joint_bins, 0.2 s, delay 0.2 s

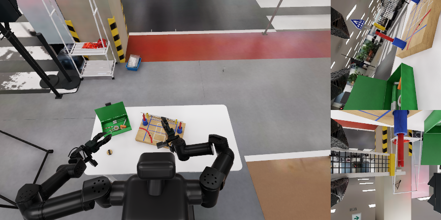R joints -68 -35 111 -111 -2 54 -44, 556 -21 185, 91 41 -1, 1 0 100, 56. L joints -82 106 -119 -116 -89 16 25, 423 355 226, 80 -55 -25, 43 81 -41, 57. Camera -108 -42 1327, 55 -1 -84, -2 -100 -1

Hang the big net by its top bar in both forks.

130 129 128 132 128 126 127 40 128 128 128 128 128 128 128 155
